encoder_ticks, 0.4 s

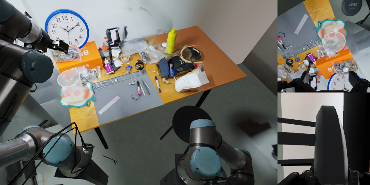R joints -9 42 51 -267 33 85, 330 -525 -384, 92 40 6, -5 -2 100, 62. L joints 72 -127 111 -102 -82 -15, 367 364 432, 48 -1 -88, 2 100 0, 88. Camera -158 -27 927, 56 3 -83, 7 -100 2
1949,2521,2630,-992,2419,3019,62,2864,601,3315,889,1115,1878,88

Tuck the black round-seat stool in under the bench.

1955,2515,2638,-992,2413,3017,21,2864,601,3315,889,1115,1878,88
